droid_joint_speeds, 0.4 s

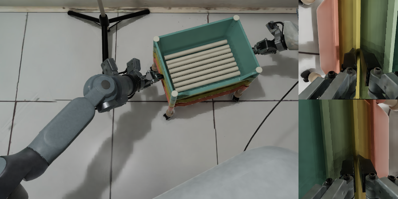R joints -1 21 -95 49 113 -29 -63, 390 -481 200, 33 68 -66, -12 -66 -74, 7. L joints 12 -68 57 -76 -125 26 -15, 442 -178 200, 8 -75 -66, -12 -66 74, 8. Camera 116 35 1197, 26 -13 -96, -44 -90 0

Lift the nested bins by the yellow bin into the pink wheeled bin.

[0.00, 0.00, -0.02, -0.11, -0.05, -0.02, -0.15, 0.77, -0.02, 0.11, -0.01, -0.10, -0.02, 0.02, -0.01, 0.77]
